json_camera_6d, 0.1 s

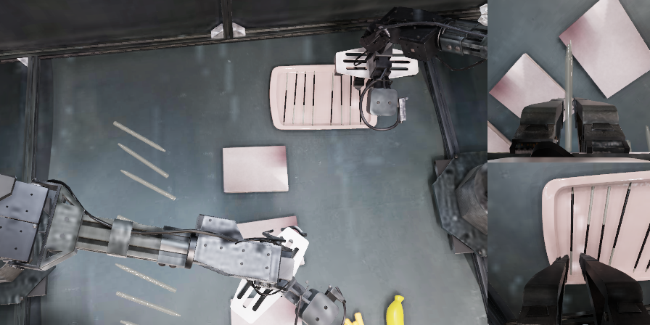R 245 -159 993, 1 32 95, -100 -3 2, 9. L 36 195 826, 2 30 95, -59 77 -23, 7. Camera 937, -1 -32 -95
{"right": {"position": [0.245, -0.159, 0.993], "rotation": [-0.033, 0.948, -0.316, -0.999, -0.029, 0.018], "gripper": 0.009}, "left": {"position": [0.036, 0.195, 0.826], "rotation": [0.805, 0.561, -0.192, -0.592, 0.773, -0.227], "gripper": 0.007}}

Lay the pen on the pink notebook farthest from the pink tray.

{"right": {"position": [0.246, -0.156, 0.997], "rotation": [-0.042, 0.946, -0.322, -0.999, -0.034, 0.028], "gripper": 0.009}, "left": {"position": [0.041, 0.225, 0.835], "rotation": [0.899, 0.411, -0.152, -0.438, 0.854, -0.282], "gripper": 0.000}}
